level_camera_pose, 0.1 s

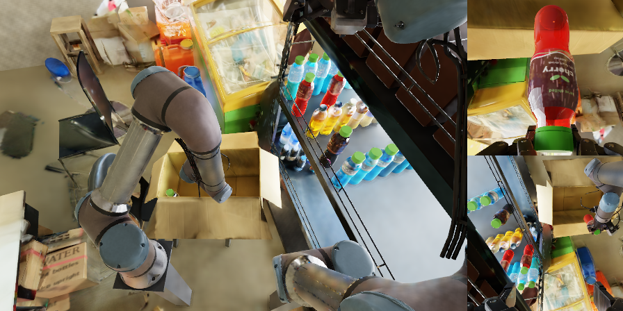R 175 278 497, 6 86 50, -100 2 8, 87. L -107 926 802, -8 55 83, -100 1 -10, 41. Camera 932, 2 82 57, 100 -3 0
R544569374506586550400502508087 L473732450492555583400501490041

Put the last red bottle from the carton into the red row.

L487719450508555583401500510001
